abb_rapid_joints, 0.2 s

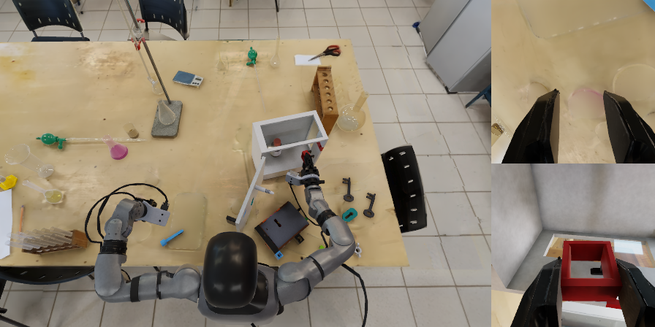R joints -61 -67 73 12 6 18 -21, 447 -248 145, 99 4 -15, 15 2 99, 38. L joints -115 116 -104 -5 -6 -19 -71, 238 311 153, 28 -3 -96, -91 32 -27, 33. Camera -12 -25 1024, 44 1 -90, 0 -100 -1
T_ROB_R: MoveAbsJ [-60.7,-67.4,72.8,11.5,5.7,18.2,-20.9], vmax, fine, tool0;
T_ROB_R: g_MoveTo 37.8;
T_ROB_L: MoveAbsJ [-114.8,115.5,-104.2,-5.1,-5.7,-19.4,-70.7], vmax, fine, tool0;
T_ROB_L: g_MoveTo 32.7;

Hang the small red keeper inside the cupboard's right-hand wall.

T_ROB_R: MoveAbsJ [-62.8,-59.5,70.5,25.6,4.9,15.7,-26.8], vmax, fine, tool0;
T_ROB_R: g_MoveTo 26.4;
T_ROB_L: g_MoveTo 32.9;
